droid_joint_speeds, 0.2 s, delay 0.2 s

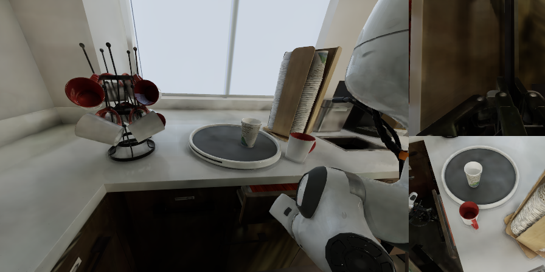R joints 3 32 26 -148 -93 119 64, 349 50 -123, 36 -64 -68, -64 36 -68, 11. Camera 271 494 326, 74 -53 -41, -57 -82 3

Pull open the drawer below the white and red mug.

[0.21, 0.05, 0.24, -0.08, 0.34, 0.00, 0.17, 1.00]
